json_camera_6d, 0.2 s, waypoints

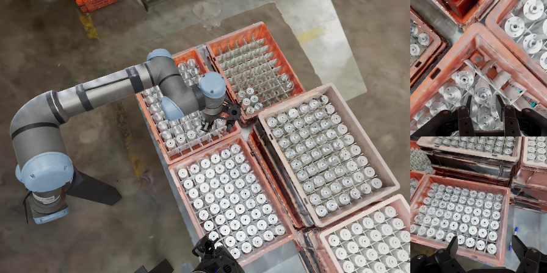R 60 319 786, 39 -7 92, 63 74 -21, 88. L 23 -53 1104, 0 31 95, -36 89 -29, 42. Camera 1265, 0 -30 -95
{"right": {"position": [0.060, 0.319, 0.786], "rotation": [0.667, -0.666, -0.334, 0.634, 0.743, -0.214], "gripper": 0.088}, "left": {"position": [0.023, -0.053, 1.104], "rotation": [0.932, 0.344, -0.114, -0.363, 0.887, -0.285], "gripper": 0.042}}

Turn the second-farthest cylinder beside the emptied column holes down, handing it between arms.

{"right": {"position": [0.060, 0.319, 0.786], "rotation": [0.667, -0.666, -0.334, 0.634, 0.743, -0.214], "gripper": 0.088}, "left": {"position": [0.023, -0.050, 1.115], "rotation": [0.931, 0.346, -0.113, -0.364, 0.886, -0.286], "gripper": 0.041}}
